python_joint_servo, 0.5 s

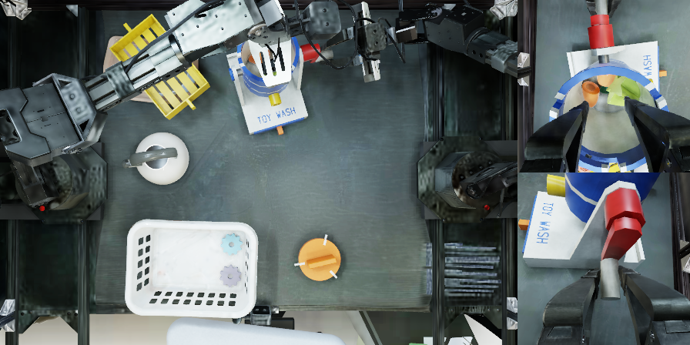R joints -64 12 34 82 55 -142, 268 -131 107, -10 86 -50, 95 24 22, 17. L joints 26 30 -38 0 83 14, 241 -20 208, 12 -23 -97, -98 -21 -7, 36. Camera 8 16 870, 1 -1 -100, 0 -100 1
right.servo_j([-1.110, 0.204, 0.599, 1.426, 0.964, -2.483])
right.gripper.move(0.017)
left.servo_j([0.455, 0.531, -0.663, 0.003, 1.441, 0.236])
left.gripper.move(0.036)

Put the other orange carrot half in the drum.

right.gripper.move(0.000)
left.servo_j([0.454, 0.555, -0.794, 0.002, 1.548, 0.235])
